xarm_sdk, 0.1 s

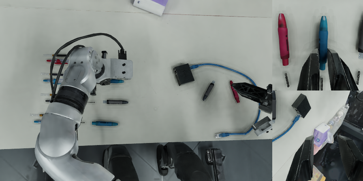R 274 -111 144, 43 74 -51, -3 58 81, 31. L 304 204 17, 0 -31 -95, -100 -4 1, 10. Camera 133 212 701, 21 -13 -97, 3 -99 14
right.set_servo_cartesian([274.4, -111.0, 144.0, 122.1, 16.0, 159.4])
right.set_gripper_position(313)
left.set_servo_cartesian([304.0, 203.7, 17.2, 179.1, -18.0, -87.7])
left.set_gripper_position(99)

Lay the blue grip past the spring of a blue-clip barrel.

right.set_servo_cartesian([274.3, -111.1, 144.0, 122.1, 16.0, 159.5])
right.set_gripper_position(318)
left.set_servo_cartesian([303.7, 205.7, 15.2, 179.2, -17.7, -87.0])
left.set_gripper_position(0)
